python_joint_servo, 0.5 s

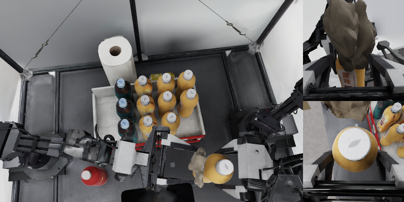R joints 49 -7 -32 -35 103 43, -161 -157 492, 13 63 -77, 98 -20 1, 67. L joints -15 4 -18 -4 7 10, -153 -95 548, -26 -96 11, -96 25 -10, 58. Camera -180 -4 1062, 34 -2 -94, -12 -99 -2
right.servo_j([0.847, -0.121, -0.554, -0.615, 1.801, 0.752])
right.gripper.move(0.067)
left.servo_j([-0.268, 0.065, -0.307, -0.065, 0.129, 0.176])
left.gripper.move(0.058)

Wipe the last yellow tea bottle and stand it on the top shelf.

right.servo_j([0.849, -0.108, -0.583, -0.629, 1.808, 0.742])
right.gripper.move(0.026)
left.servo_j([-0.263, 0.062, -0.315, -0.087, 0.120, 0.198])
left.gripper.move(0.017)
